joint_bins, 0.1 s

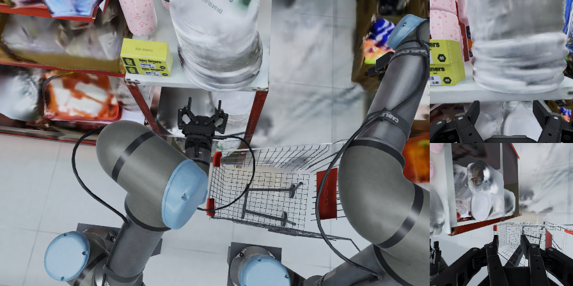R joints -115 -119 -70 -89 117 -25, 597 -531 70, 11 45 -88, 0 -89 -46, 43. L joints -121 -132 -132 75 122 -5, 491 -37 -6, 99 1 -11, 1 -100 0, 88. Camera 88 -114 893, 28 3 -96, 12 -99 0

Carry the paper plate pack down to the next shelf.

129 127 130 127 130 128 122 128 128 129 128 128 128 255
